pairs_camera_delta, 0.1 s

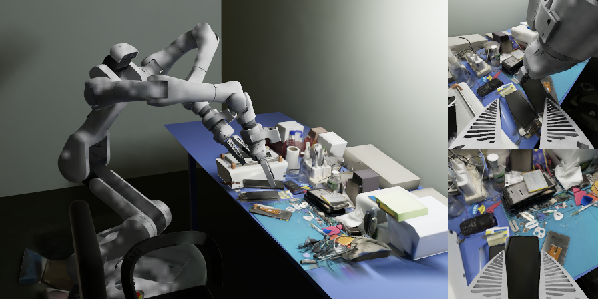R 189 121 1821, 38 87 31, -4 35 -94, 66. L 92 34 1873, 67 74 -7, -41 29 -87, 85. Camera 841, 0 -94 -34

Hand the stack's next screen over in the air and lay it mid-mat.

R: position x=+6 y=-4 z=-11 rotation rx=-0.1 ry=+5.8 rz=+1.6 grip=-8 | L: position x=-5 y=+22 z=-23 rotation rx=-1.0 ry=+1.1 rz=-4.4 grip=+1
